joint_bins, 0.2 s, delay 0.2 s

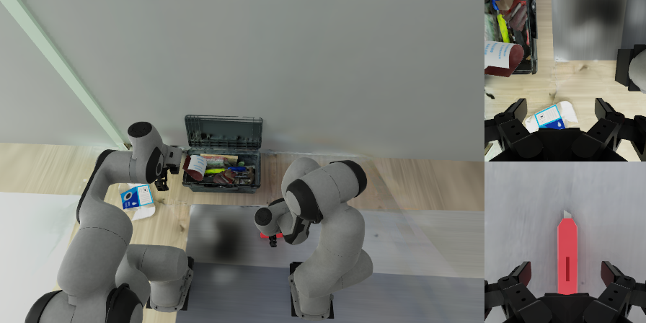R joints 20 22 8 -161 -85 164 154, 206 -150 49, 5 -22 -97, -100 -8 -3, 85. L joints 0 -41 1 -155 0 112 45, 320 303 396, -3 0 -100, -100 0 3, 85. Camera -99 -18 1357, 47 3 -88, 5 -100 -1

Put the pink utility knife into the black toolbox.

129 133 126 131 120 128 135 254 128 128 128 128 128 128 128 255
